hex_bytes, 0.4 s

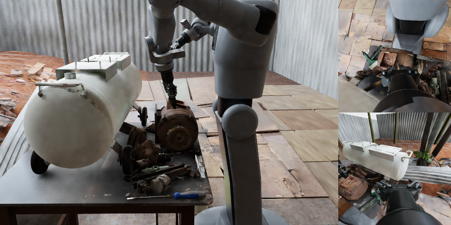R -42 229 1718, -75 58 -33, -41 -1 91, 102. L 21 378 1278, 20 96 21, 29 15 -95, 16. Camera 572, 0 30 95, 100 0 0

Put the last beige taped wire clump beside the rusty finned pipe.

80080080080080080000080380574C834813814FFF
